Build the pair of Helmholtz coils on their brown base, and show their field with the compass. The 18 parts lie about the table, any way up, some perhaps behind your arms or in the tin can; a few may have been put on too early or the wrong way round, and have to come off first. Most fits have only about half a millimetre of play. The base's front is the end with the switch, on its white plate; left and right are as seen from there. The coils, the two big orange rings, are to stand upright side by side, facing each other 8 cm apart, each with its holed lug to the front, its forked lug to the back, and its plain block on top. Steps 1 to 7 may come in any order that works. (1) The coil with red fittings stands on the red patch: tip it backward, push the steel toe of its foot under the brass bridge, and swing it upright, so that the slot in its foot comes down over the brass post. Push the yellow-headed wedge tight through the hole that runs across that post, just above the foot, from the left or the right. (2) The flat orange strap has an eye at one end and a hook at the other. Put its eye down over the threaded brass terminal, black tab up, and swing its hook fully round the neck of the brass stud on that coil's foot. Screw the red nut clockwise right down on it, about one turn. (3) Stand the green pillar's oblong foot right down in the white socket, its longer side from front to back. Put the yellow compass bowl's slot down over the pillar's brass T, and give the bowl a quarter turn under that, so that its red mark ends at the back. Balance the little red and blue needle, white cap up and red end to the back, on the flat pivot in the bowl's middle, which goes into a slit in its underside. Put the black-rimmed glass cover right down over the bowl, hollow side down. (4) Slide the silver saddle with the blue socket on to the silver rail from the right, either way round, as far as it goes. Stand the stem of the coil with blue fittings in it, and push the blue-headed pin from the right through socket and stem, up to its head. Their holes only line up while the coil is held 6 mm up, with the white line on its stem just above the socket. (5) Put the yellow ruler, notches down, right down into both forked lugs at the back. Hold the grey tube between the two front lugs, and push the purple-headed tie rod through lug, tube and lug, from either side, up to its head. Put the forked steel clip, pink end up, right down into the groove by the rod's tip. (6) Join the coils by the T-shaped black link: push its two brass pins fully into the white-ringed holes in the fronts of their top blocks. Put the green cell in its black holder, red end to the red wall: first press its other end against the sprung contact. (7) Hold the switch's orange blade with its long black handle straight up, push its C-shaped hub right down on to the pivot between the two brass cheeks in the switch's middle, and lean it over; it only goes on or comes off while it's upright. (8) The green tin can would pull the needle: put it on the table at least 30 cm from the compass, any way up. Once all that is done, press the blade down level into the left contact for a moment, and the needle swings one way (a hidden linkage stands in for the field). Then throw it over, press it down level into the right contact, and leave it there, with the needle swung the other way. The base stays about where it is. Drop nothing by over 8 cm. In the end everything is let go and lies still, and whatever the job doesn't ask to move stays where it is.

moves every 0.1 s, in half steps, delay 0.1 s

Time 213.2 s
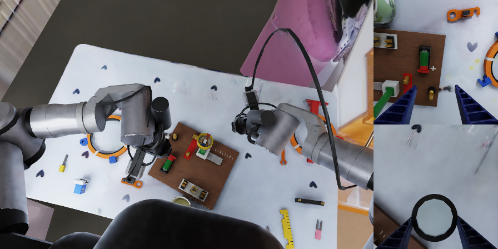C569 R551702332491587549598500519060e589603256 L472693299498600491407502537055e409618290

R470456487e509486494 L431516479495496503500
R468456485500502502490e507486494 L432518481496496501500
R470460485 L431518479496496501500e444502462
R469462483502504500490 L431516479495496503500e447502459
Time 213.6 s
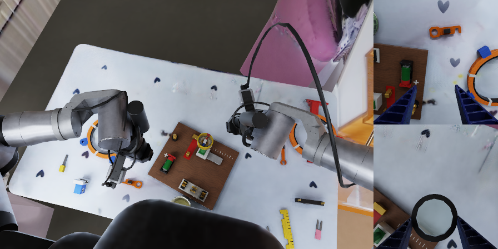C569 R546694329491587549599501517060e590599256 L459696296497599488406502534055e398616283

R465464482 L429516480495496503500
R460466481500502500490 L430516482496496501500
R460472481500504500490 L430518482496494501500
R456474480502504501490 L431518479494494501500
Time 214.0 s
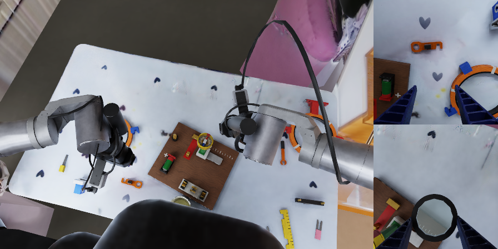C569 R539688325494587549599500512060e589597257 L445699293497599485405502530055e388614276

R457478475502504501490 L431516479495496503500
R457482475500504500490 L429516480497496503500e464482459
R453488476500504500490 L429516480496496501500e466480459
R453488476 L430516482495494503500
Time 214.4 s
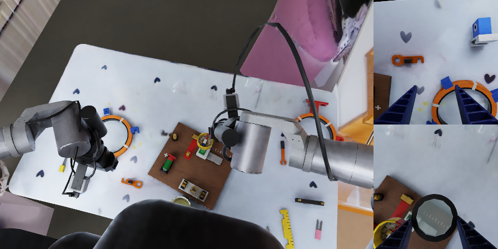C569 R531686319496587549600500508060e586596259 L431702289497598482404502527055e381608268

R457494475502504500490 L430516482495494503500
R460496479 L434516483497496503500
R462498480500502500490 L441514483497496503500
R472498488 L456512486
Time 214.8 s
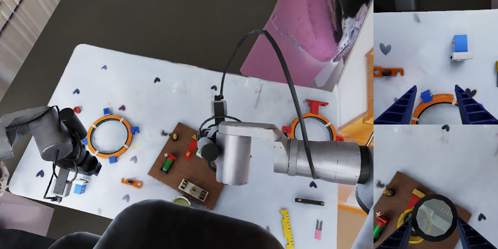C569 R523685314498587550600500505060e582597263 L418705286496598479403501523055e376603263

R477498491502502500490 L463510490496496501500
R484498492 L469508491
R484498492500502500490 L471506492
R488498495 L475504491
